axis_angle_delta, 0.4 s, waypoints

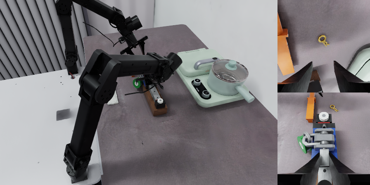R 369 12 100, 1 70 -71, 100 -1 0, 15. L 381 229 74, 39 -33 -86, 92 12 37, 38. Camera 136 -619 687, 19 68 -71, 96 -27 -1

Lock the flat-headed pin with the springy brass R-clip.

right position: 0.0 -0.1 0.0; rotation: 0.03 -0.81 -0.58 0.1; gripper: 0.4
left position: 1.0 2.2 -2.4; rotation: -0.43 0.47 0.77 33.8; gripper: 3.8
